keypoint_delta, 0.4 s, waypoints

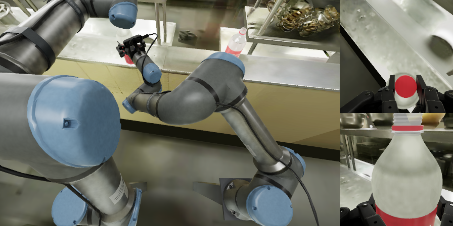R -232 585 668, -53 14 84, 85 0 53, 71. L -227 452 662, -39 81 43, 75 1 66, 31. Camera 751, 0 92 40, 100 0 0

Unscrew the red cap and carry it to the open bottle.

R500500500534500521467501479 L500496500477499481523500522
